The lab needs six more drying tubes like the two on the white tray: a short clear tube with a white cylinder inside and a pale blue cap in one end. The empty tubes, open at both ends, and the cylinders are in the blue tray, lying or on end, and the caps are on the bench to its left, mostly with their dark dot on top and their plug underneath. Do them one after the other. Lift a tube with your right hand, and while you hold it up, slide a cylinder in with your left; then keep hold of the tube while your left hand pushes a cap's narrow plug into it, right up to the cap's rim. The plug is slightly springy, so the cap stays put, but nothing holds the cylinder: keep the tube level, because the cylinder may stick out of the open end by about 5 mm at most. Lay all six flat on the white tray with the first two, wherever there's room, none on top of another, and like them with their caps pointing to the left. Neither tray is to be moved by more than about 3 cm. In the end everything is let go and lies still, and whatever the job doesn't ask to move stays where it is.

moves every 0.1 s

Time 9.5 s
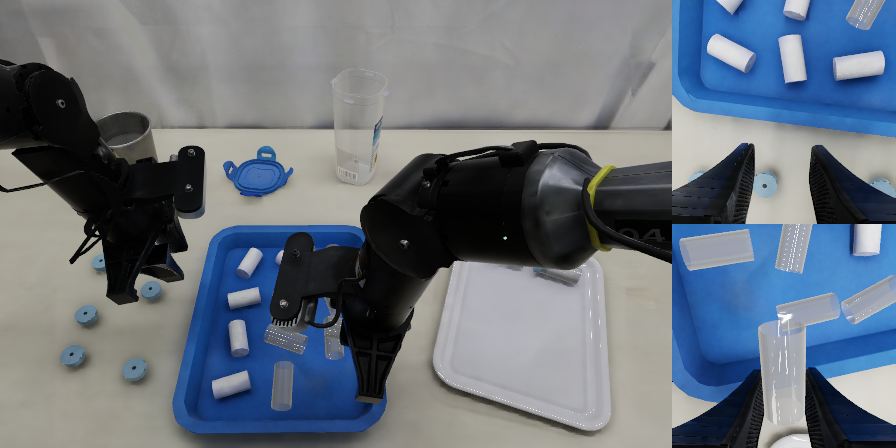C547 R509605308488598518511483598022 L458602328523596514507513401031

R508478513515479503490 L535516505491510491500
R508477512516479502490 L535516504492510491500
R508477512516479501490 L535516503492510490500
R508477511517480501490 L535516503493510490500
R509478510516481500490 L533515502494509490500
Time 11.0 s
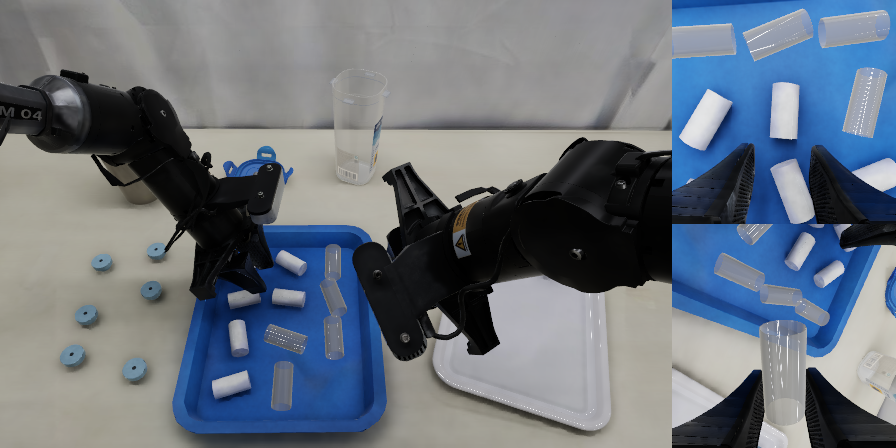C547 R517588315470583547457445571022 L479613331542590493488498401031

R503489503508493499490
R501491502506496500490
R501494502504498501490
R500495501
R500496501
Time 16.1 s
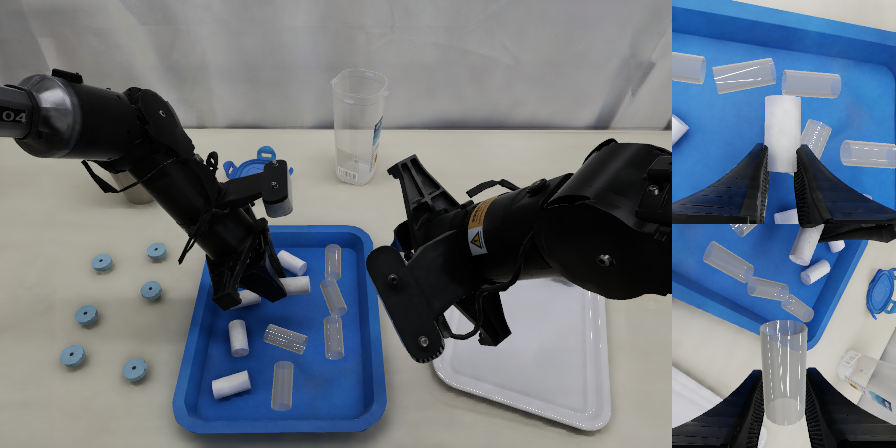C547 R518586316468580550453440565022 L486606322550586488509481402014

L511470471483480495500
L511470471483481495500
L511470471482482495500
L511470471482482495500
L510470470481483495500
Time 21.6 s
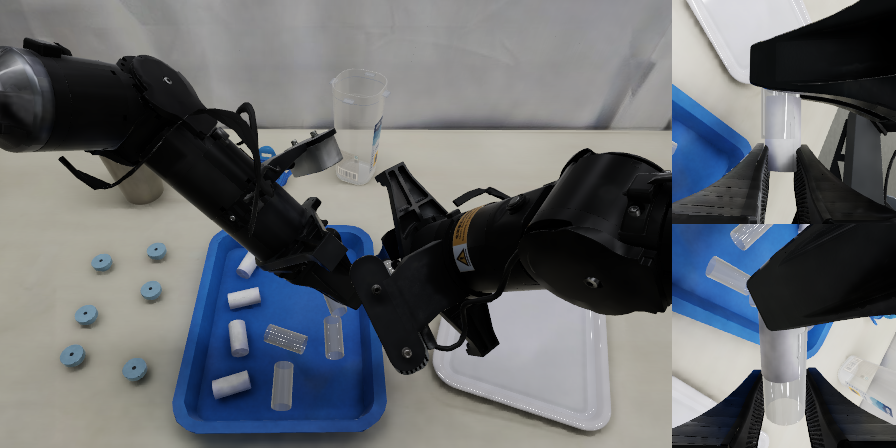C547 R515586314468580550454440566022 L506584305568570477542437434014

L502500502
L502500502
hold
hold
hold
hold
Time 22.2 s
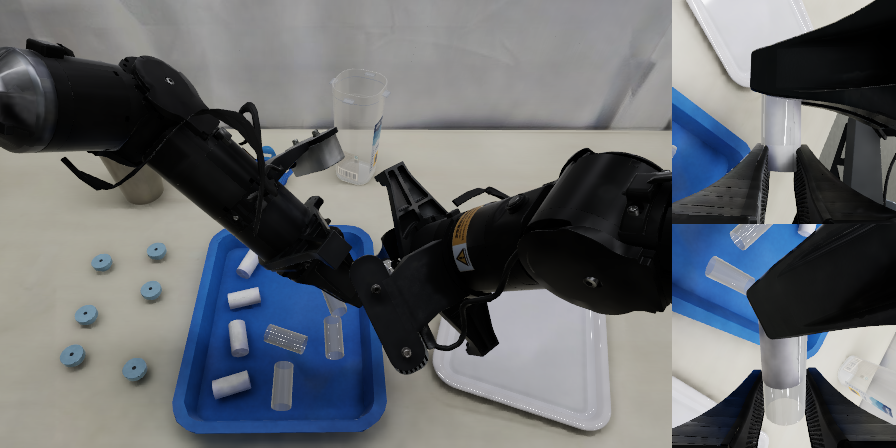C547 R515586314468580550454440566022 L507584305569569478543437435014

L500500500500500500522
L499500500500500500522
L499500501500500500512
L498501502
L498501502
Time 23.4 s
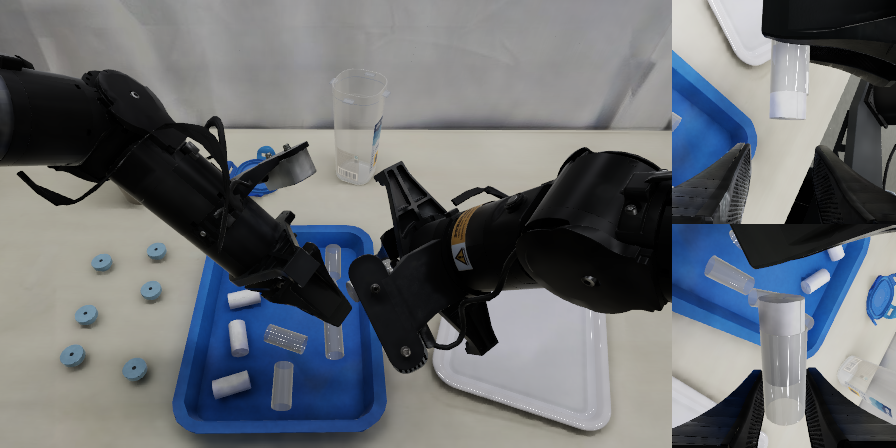C547 R515586314468580551454440566022 L501585302568570478544437437036

L472506492504500507500
L466512496505499513500
L469512498504498512500
R501495500 L466515500504497514500
R502490500 L464517502504496516500
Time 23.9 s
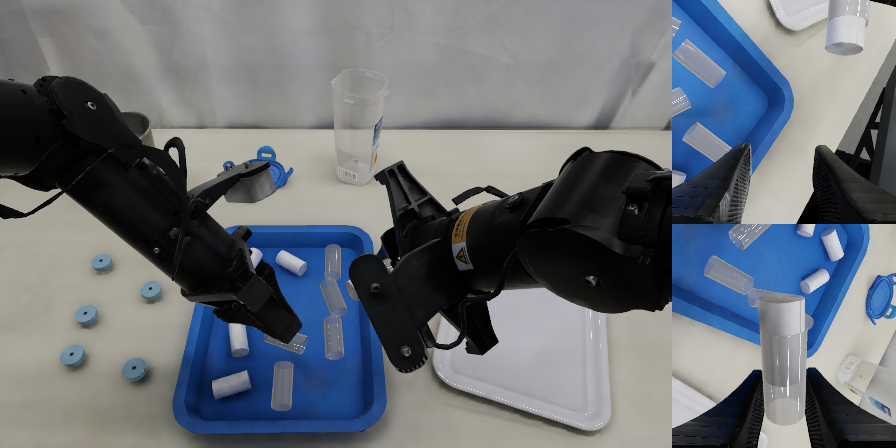C547 R515585314468580551454440565022 L488590301558580483554447435036

R502489500 L467516502504497515500
R504480500 L465517503505496516500
R505472500500500501490 L462518503505496517500
R505472500 L465516503505497515500
R506471500 L463517504504497516500
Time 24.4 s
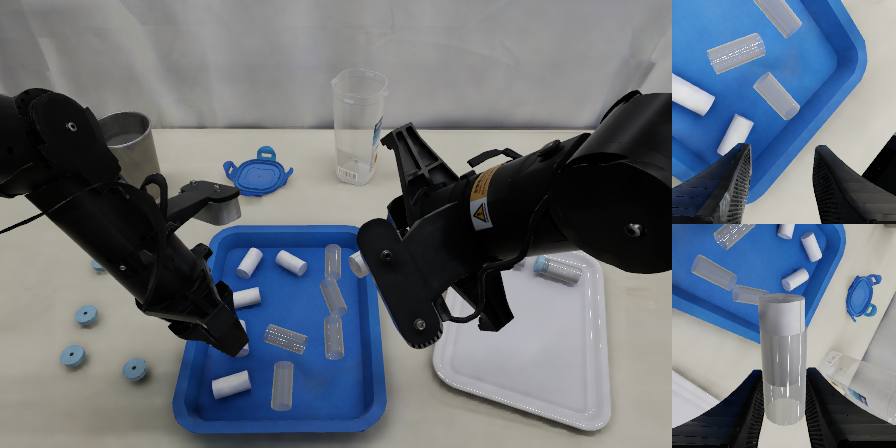C547 R516576315466579551454439564022 L475597302540591489566463435036

R507469499 L460518504505497516500
R507470499500500500490 L462517504504497515500
R507470499 L461517504504498516500
R507472499499500501490 L461517504504498516500
R506474499 L462517503504498516500
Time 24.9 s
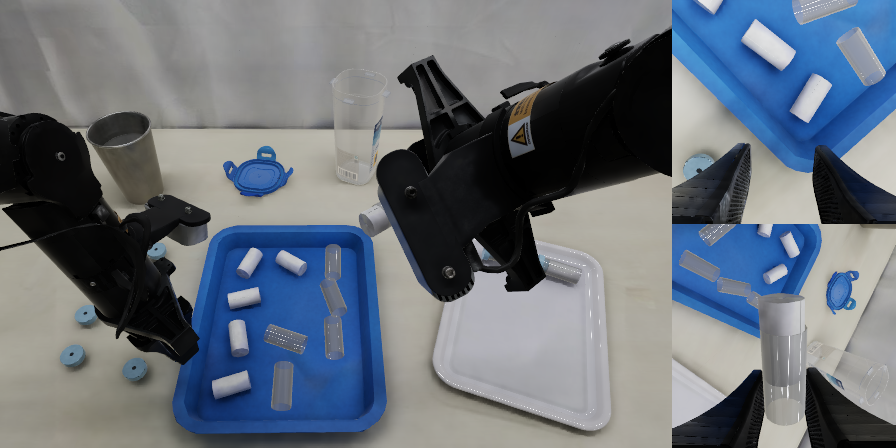C547 R517563315465578552454437563022 L460605304520598495574481436036

R505483499 L473513502503499511500
R503492499 L477511502502499509500
R503498499 L479511501501499509500
R502500499 L478512500500499509500
R502500500 L480511500500500508500
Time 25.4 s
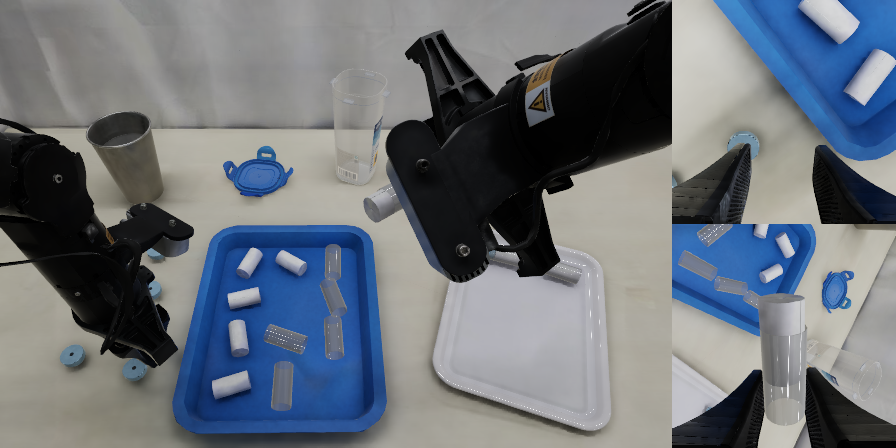C547 R518560314465578551454438564022 L453608305510600498577491436036

R502500500 L483509500500500506500
L486508499500500505500
L487508498500500505500
L488508498500500505500
L487507499500500505500
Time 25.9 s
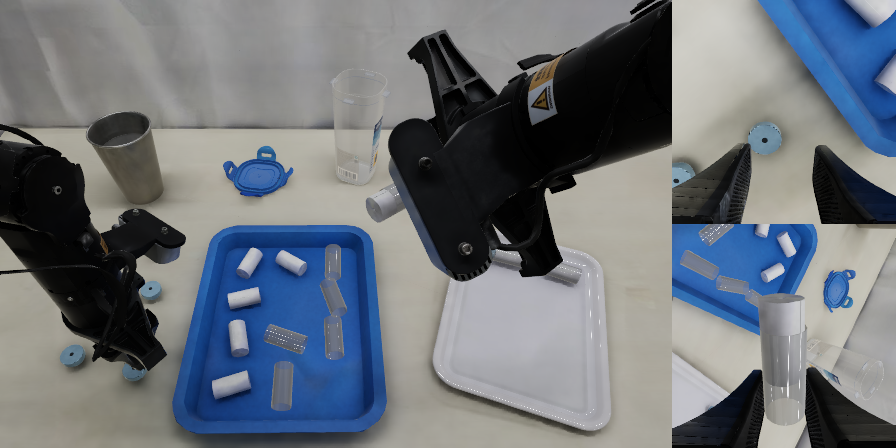C547 R518560314465579551455438564022 L448610306504600498577496436036

L488506499500500505500
L491505498500500504500
L494504498
L496504497
L496503497
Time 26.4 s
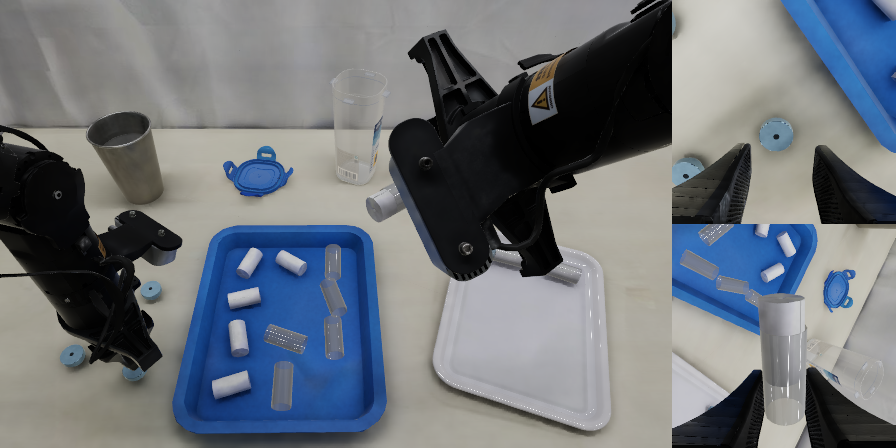C547 R518560314465579551455438564022 L446611306501600499577499437036

L496503498
L497502498
L499501499
hold
hold
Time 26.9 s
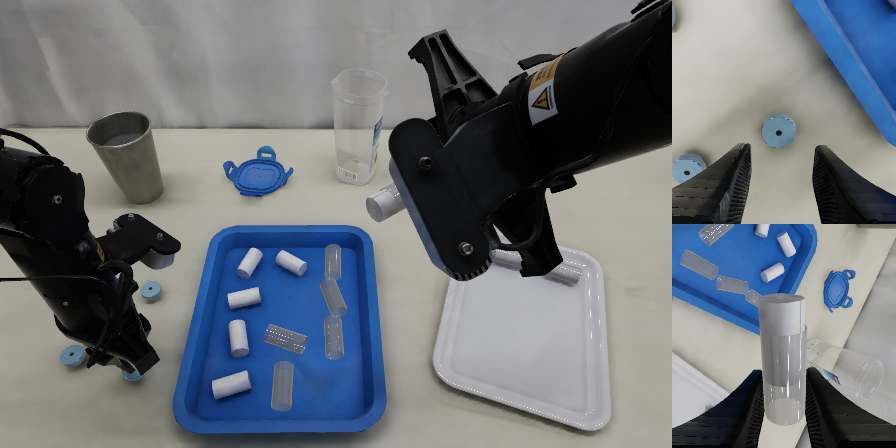C547 R518560314465579551455438564022 L445612305499600498577499437036

hold
L499507500
L499513501500499500500
L499516501
L500516501
L500513501
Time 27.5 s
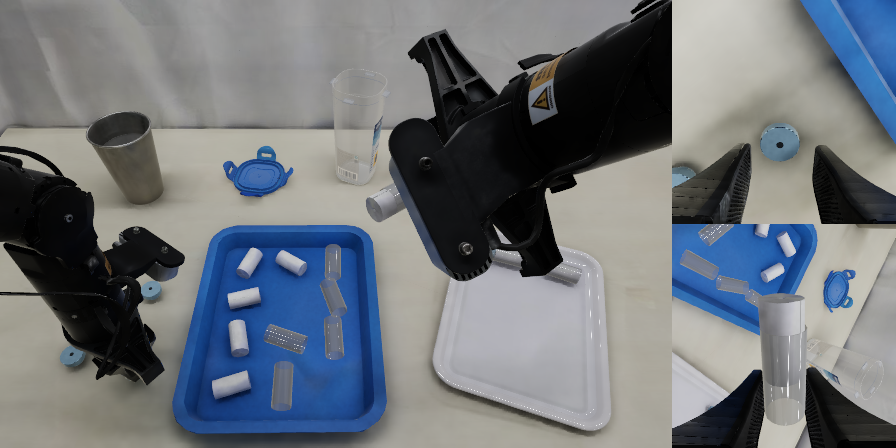C547 R518560314465579551455438564022 L445617305499600498577500437036

L500511501
L500508501
L500507501
L500508501
L500508500
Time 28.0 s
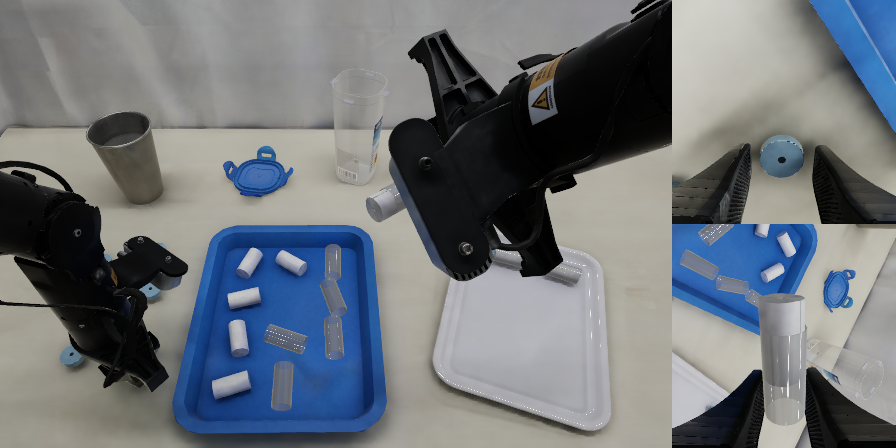C547 R518560314465579551455438564022 L445621305499600498578500437036

L500507500
L500504500
hold
hold
hold
hold
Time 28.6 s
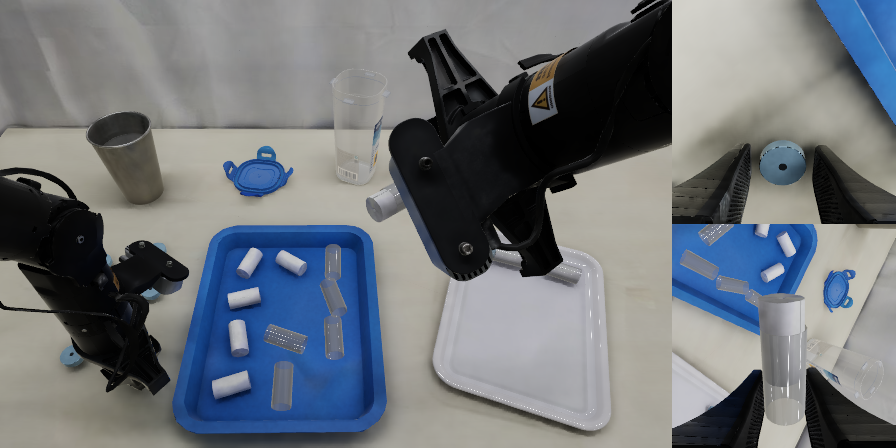C547 R518560314465579551455438564022 L445622305499600499578500437036

L500500500500500499464
L501500500500500499464
L501500500500500499477
L501500500500499500477
L501500500500499500477
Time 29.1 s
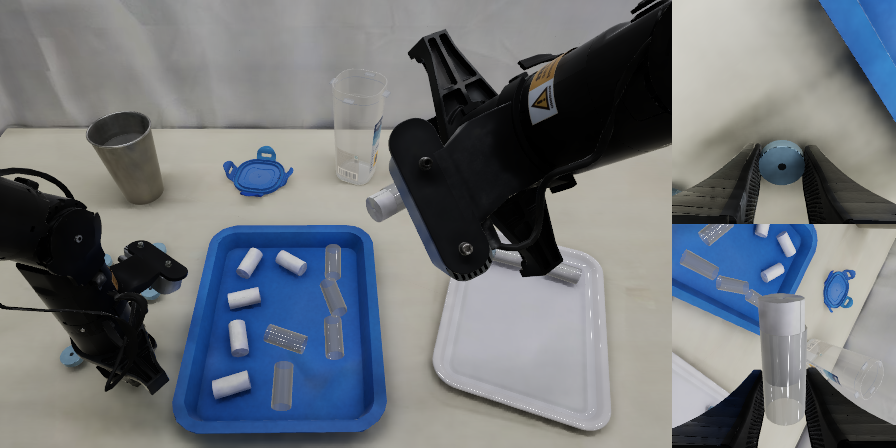C547 R518560314465579551455438564022 L444622306499600499578500437024

L501492500
L501485501
L505475505505499499490
L510467510510498498490
L518467517516498496490
L524470519520498495490
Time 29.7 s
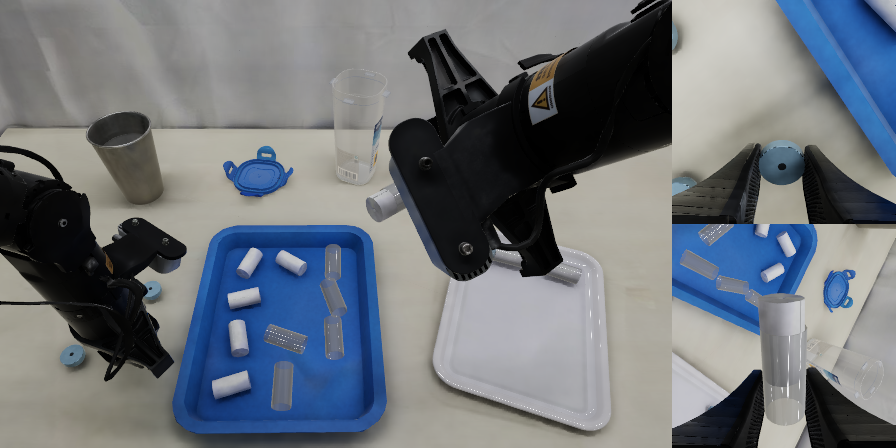C547 R518560314465579551455438564022 L448614308502600509579503439024

L529471520522498492490
L532470520523498490490
L534468517522498487490
L536465515522499486490
L538463511521500484490
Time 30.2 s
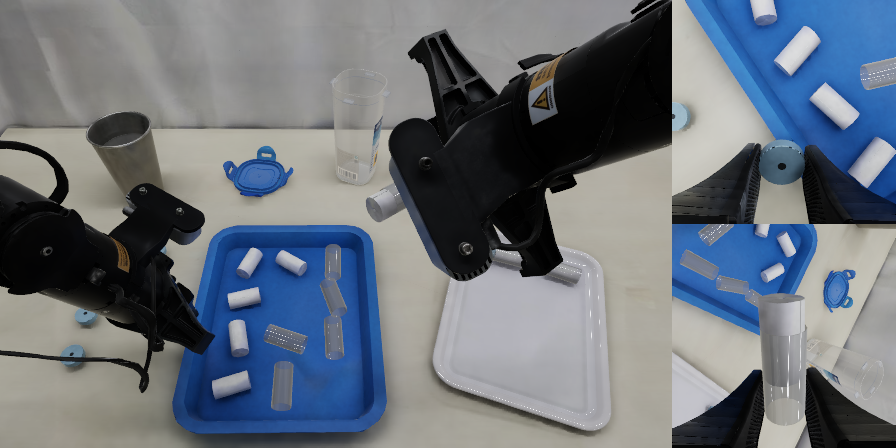C547 R518560314465579551455438564022 L460605314514593534582508444024

L539461507520501482490
L540459503518502481490
L540457499516502480490
L540455495514503478490
L539454492513503477490
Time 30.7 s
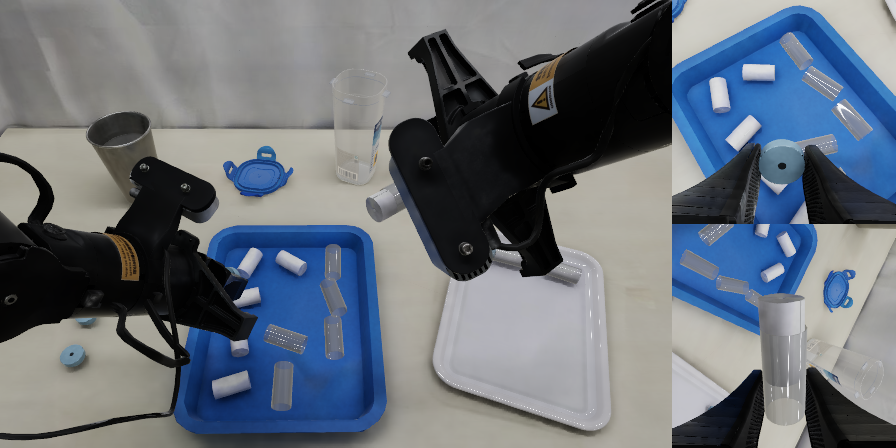C547 R518560314465579551455438564022 L477590314539575554582499443024

L537453488512504476490
L536452485512505476490
L533451482510506475490
L531450480509507475490
L529449475508509475490
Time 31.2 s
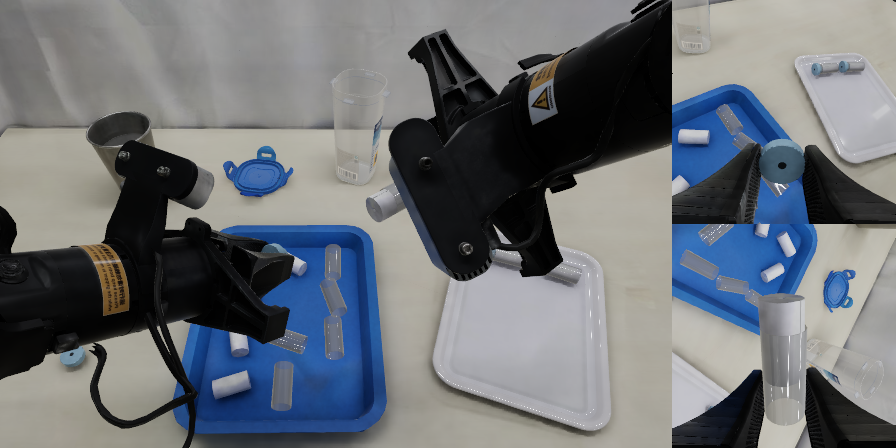C547 R518560314465579551455438564022 L490573307562551560576481438024

L528449472507510475490
L528454476506509478490
L528459481504508480490
L525471493504505487490
L521479502502503492490
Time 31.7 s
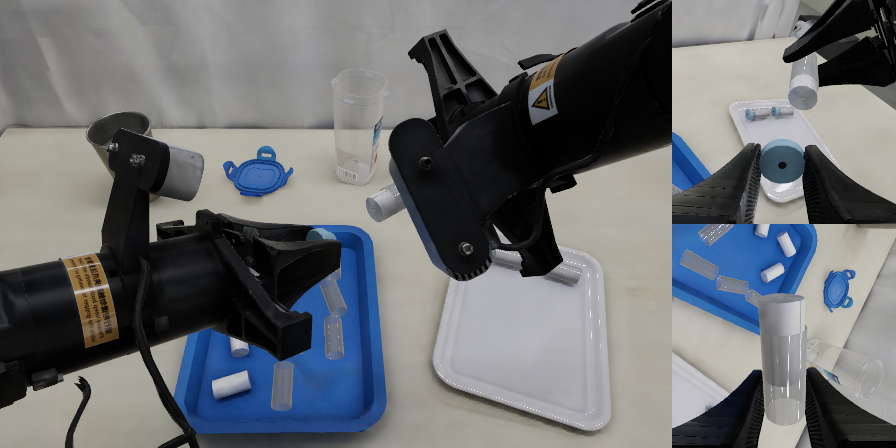C547 R518560314465579551455438564022 L500561300577532555563468430024

L519486507502501495490
L517490507502501497490
L513491505502501498490
L511491504502501498490
L511491504502501498490
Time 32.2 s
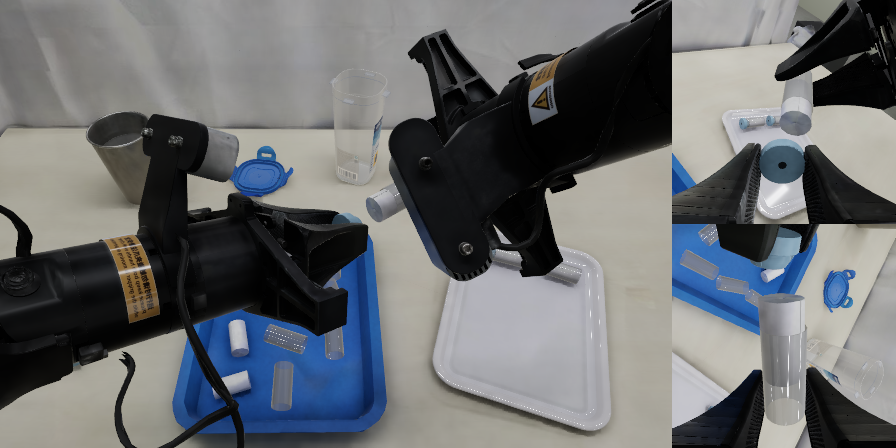C547 R518560314465579551455438564022 L504560303578531555563466430024

L512491504502501498490
L512491505502501498490
L511491504502501498490
L508491502502501498490
L506491500502502498490
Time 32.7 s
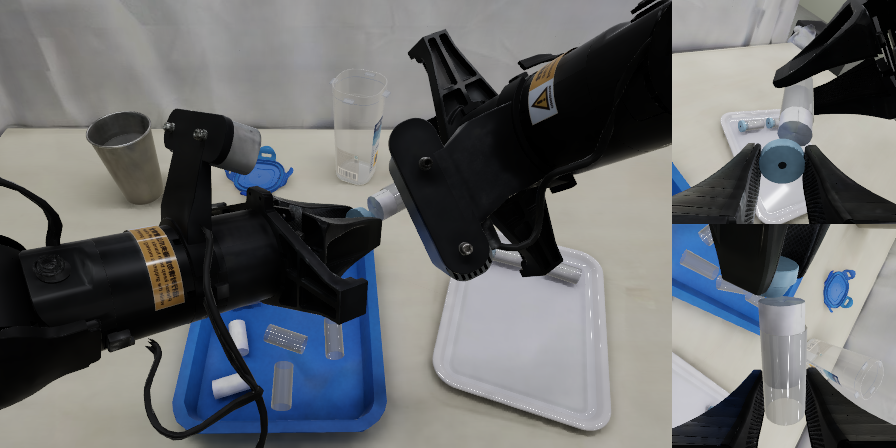C547 R518560314465579551455438564022 L506560304578531555563466430024

L505490500502502498490
L505490500502501497490
L505491501502501498490
L503493500
L502496500
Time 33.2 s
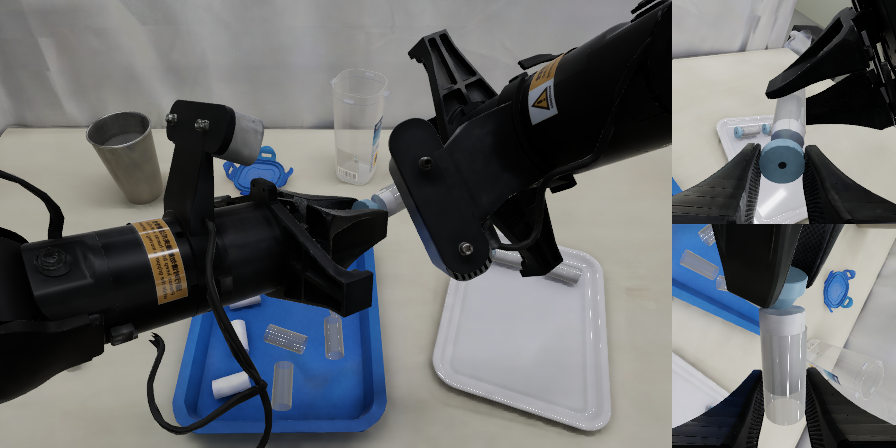C547 R518560314465579551455438564022 L507558305578529555562466429024

L501498499
hold
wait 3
L501499502
L502498505499500501490
L502499505
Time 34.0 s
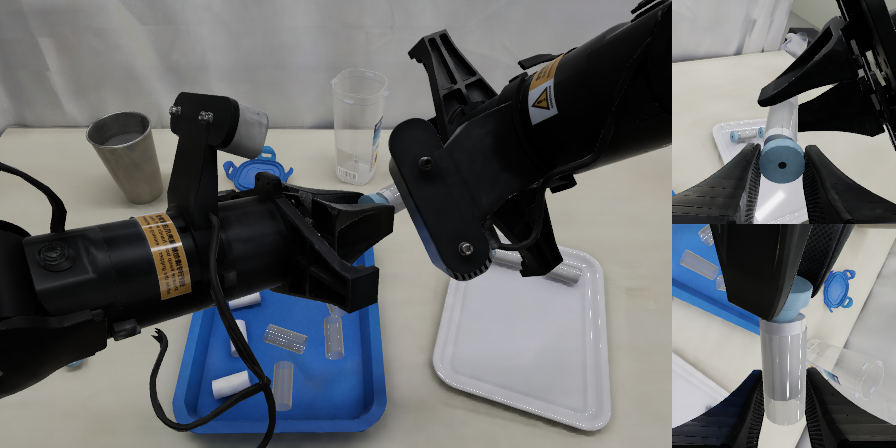C547 R518560314465579551455438564022 L509557305580528554561466428024

L502502505
L501505505498499502490
L500506505499498502490
L500506505
L500505505500499503490
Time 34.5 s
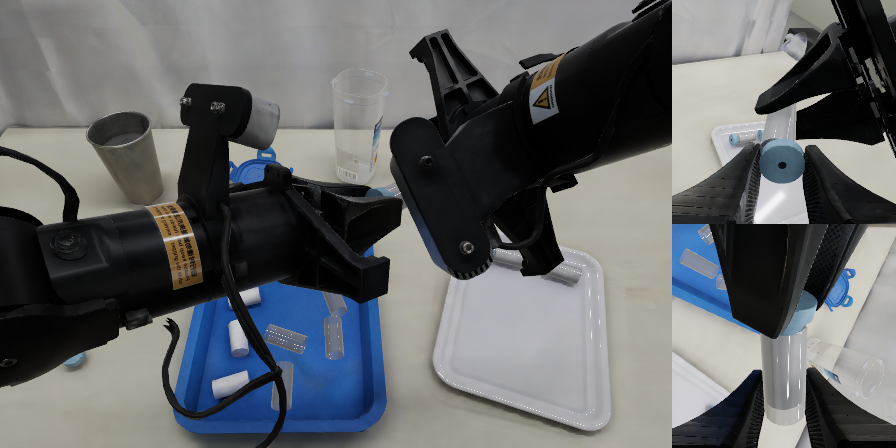C547 R519560315465579551455438564022 L510556306579528554561467428024

L500503504502500504490
L500501504504501505490
L500499504507502505490
L500498504509502504490
L501498504513501499490
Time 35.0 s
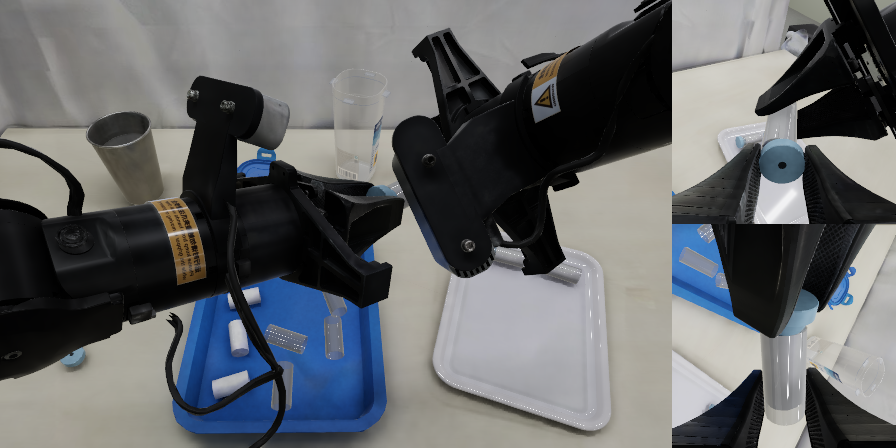C547 R519560315466579551455438565022 L510556306579528554560475424024

L501497504517501494490
L502499504518501489490
R498500499 L503500504518500486490
L502499503513500489490
R498499500 L502499503508499492490
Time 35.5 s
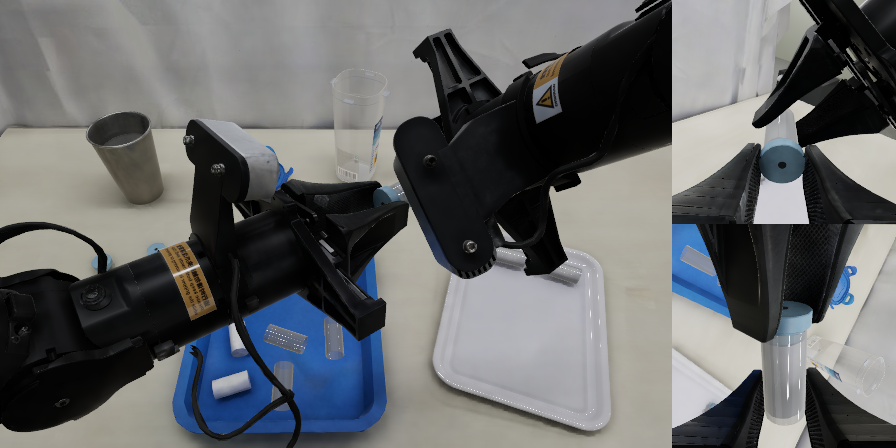C547 R519560315466579551455439565022 L512557307582506556556485419024

L502500503504499495490
L502500503503499497490
hold
R498500499
R498500499
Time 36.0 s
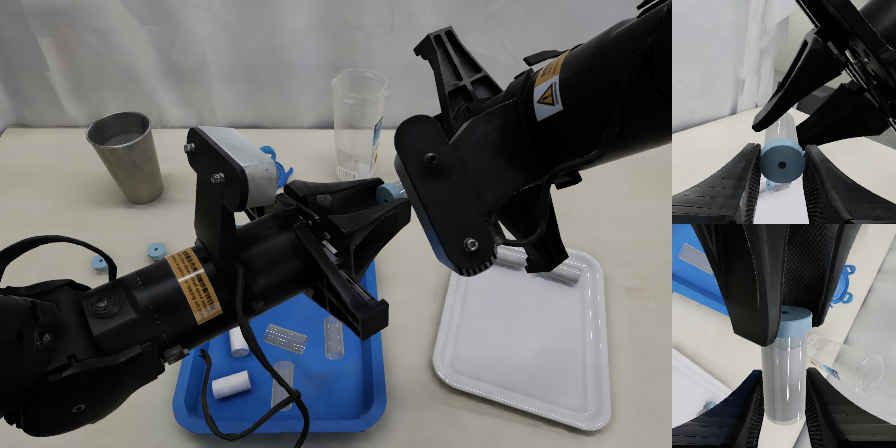C547 R519559315466579552455438564022 L512557308582502557556485419024

R498501499
R498501499
R498500499
R498500499
R498500499
R498501499
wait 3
L500501500500500500517
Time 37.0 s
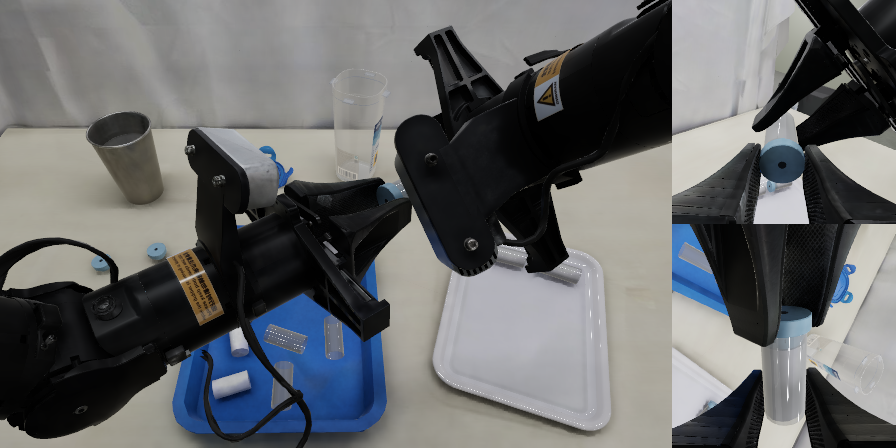C547 R519559315466579552455438564022 L512557308582501557556485419025

L500501500500500500517
L499501500500500500513
R506500505
R509500506502502498490
R508501506502502498490
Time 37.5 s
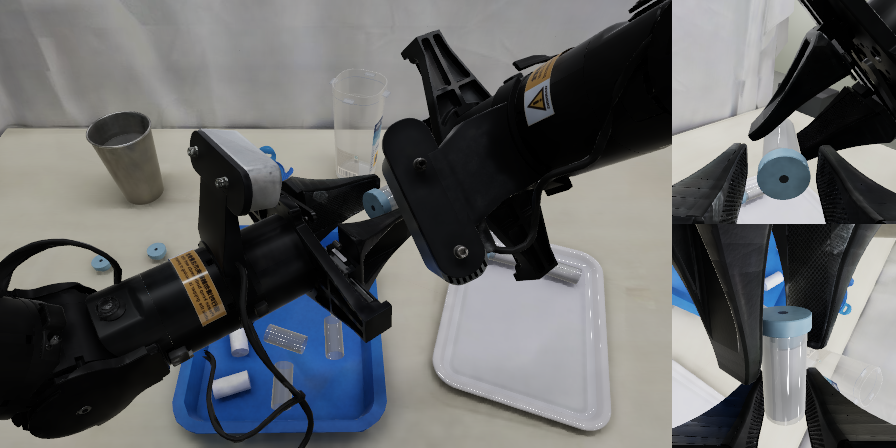C547 R517559313463578550455438564022 L513557308582501557556486419040

R506501504
R505501502 L492499496
R503502500 L486499491
R508507502498503499490 L476501487499499501500
R514512503495505499490 L470501486499498502500
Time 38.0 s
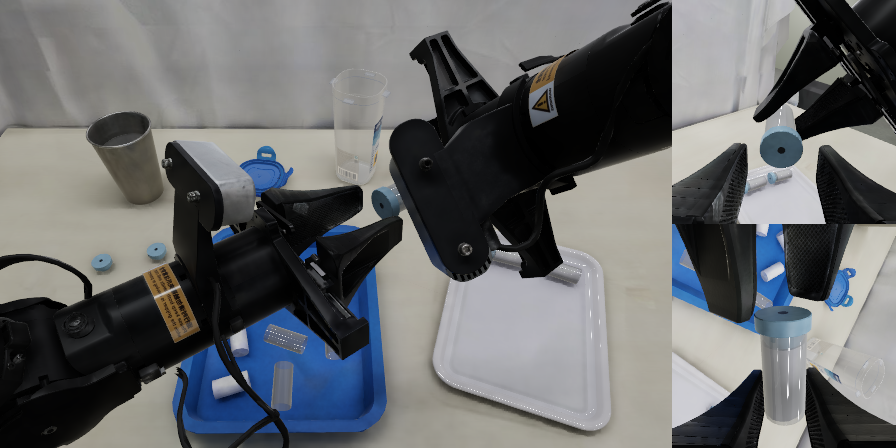C547 R519560315466579551456438565022 L508558305582502557557486419040

R522520505492508499490 L472508498496496505496
R527527506490510498490 L476515510494494509500
R524527504489509498490 L482518515493494510500
R525529503488510498490 L482521517492493511500
R527531503487510498490 L481521520491492512500
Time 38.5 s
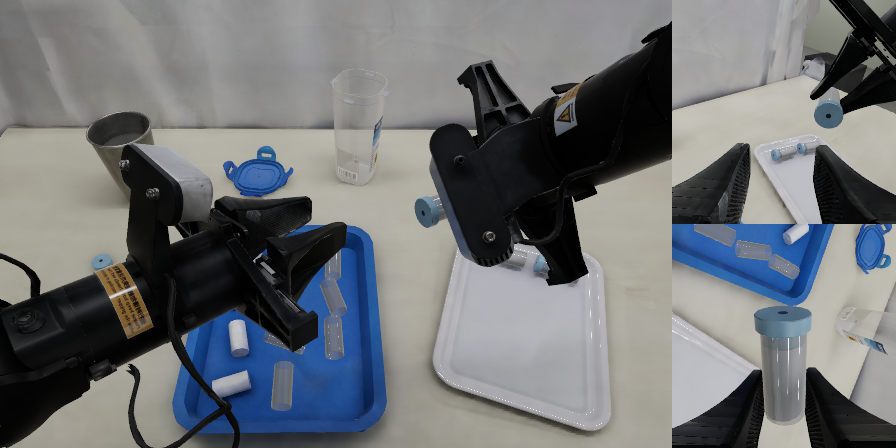C547 R530569319475585547466447578022 L498564309575516564566486426036

R526529502488510498490 L483517520492493511500
R527530502488510498490 L480516520491492511500
R528531502487510499490 L478516519491492511500
R525528501488509499490 L479515517491492510500
R526529501487510499490 L476515516491492510500
